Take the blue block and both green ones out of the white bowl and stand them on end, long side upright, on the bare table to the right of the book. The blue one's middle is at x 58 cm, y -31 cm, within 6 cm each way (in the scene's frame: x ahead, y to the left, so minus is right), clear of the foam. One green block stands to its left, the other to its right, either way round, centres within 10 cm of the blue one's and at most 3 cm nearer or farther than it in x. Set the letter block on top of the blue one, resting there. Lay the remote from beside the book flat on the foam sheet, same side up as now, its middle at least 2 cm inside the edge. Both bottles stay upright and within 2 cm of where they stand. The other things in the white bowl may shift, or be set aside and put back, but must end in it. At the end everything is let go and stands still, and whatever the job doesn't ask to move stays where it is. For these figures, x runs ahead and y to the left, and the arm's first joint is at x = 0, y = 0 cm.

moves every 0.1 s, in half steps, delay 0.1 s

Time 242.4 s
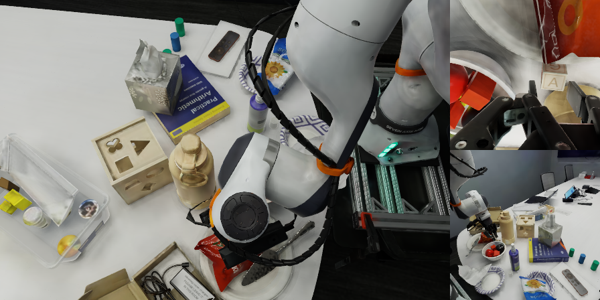C563 R499702313494594534408509461040e560553347

R499504502
hold
hold
R502496504
R502498501
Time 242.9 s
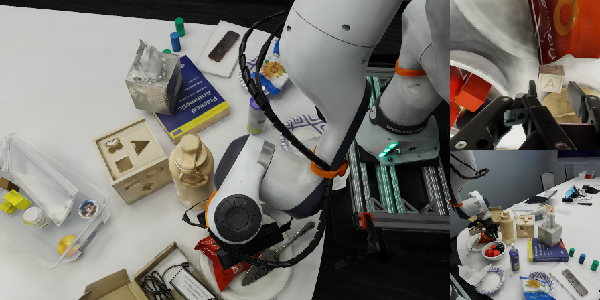C563 R498703313495594535409510461040e558554347

hold
hold
R504500498
R504500498
R504500498
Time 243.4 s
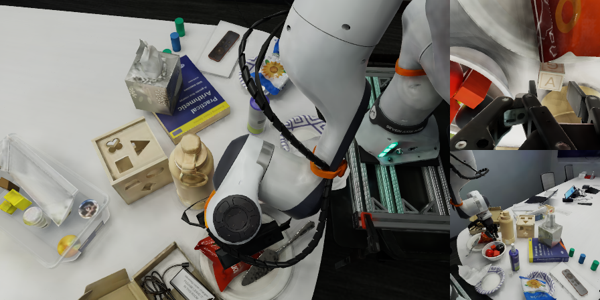C563 R498703314496593535409511460040e558554347

hold
hold
hold
R500510503
R499520504
R497530508
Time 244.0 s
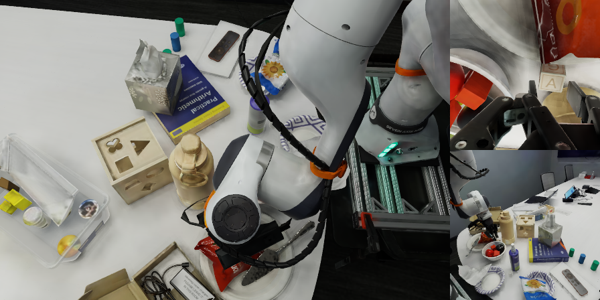C563 R499703314497594535409512460040e557554347

R493536510
R489536509
R485532507
R490530507
R494530508
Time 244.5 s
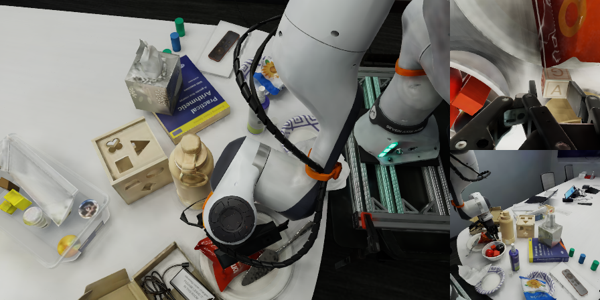C563 R499706314498593536409513461040e556556347

R497530508
R499530509
R501528508
R501528508
R501528508
R501528508
R501528508
R501528508
R503508502
R504486498
R504484498
R506484499
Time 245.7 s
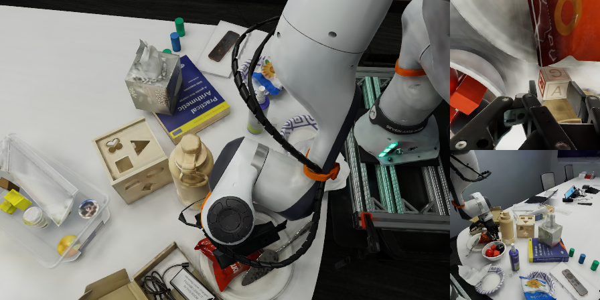C563 R498706314497593536409512460040e555556346

R504484501
R503484502
R504486505
R504486505
R504488505
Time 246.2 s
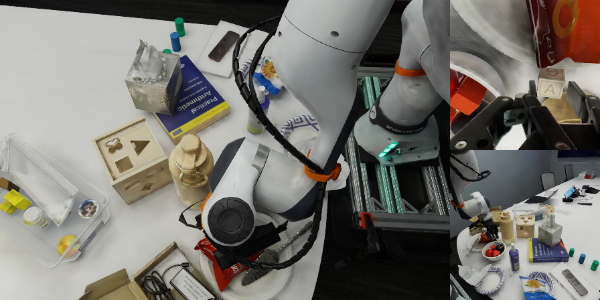C563 R498705313497594535409512460040e556556346

R507490505
R508494506
R507498505
R503500502
hold
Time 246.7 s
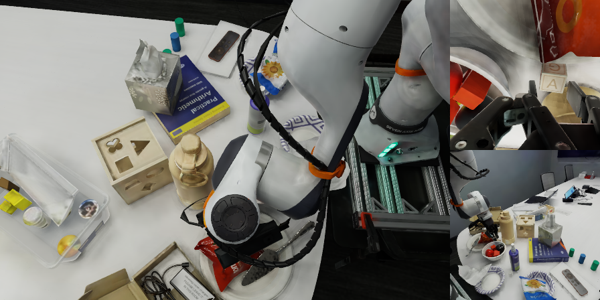C563 R499703314496593536409511460040e557554347

hold
R498504496
R498504496
R498504496
R498504496
R498504496
R498504496
R498504496
R498504499
R498504499
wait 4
R494502498
R490502497
R488506499
R489512502
R492512501
R492508501
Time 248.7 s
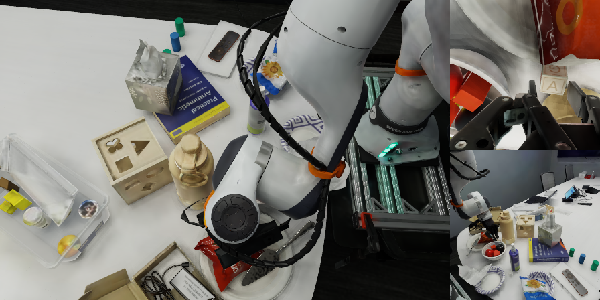C563 R499705314497594535409512460040e557555347

R490504500
R488502499
R487500501
R490500500
R490500500
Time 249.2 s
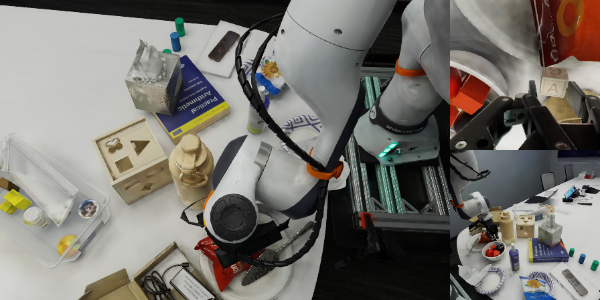C563 R498705314497594535409512460040e556555347

R493500500
R494500501
hold
hold
hold
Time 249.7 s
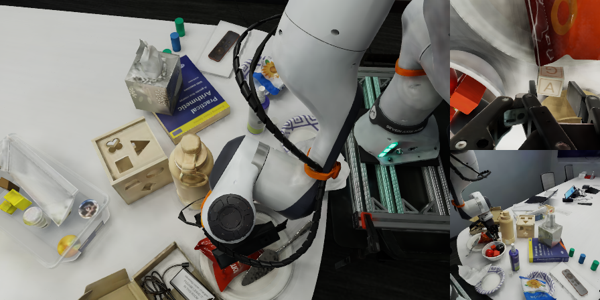C563 R497705314497594535409511461040e556556347

hold
hold
R500504503
R502510504
R501514506
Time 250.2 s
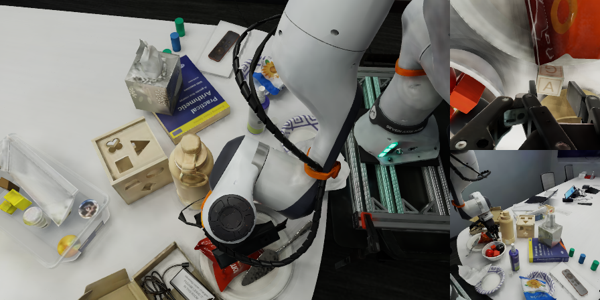C563 R497705314496594535409511460040e555556347

R499520504
R498522503
R497522500
R497520498
R498516496
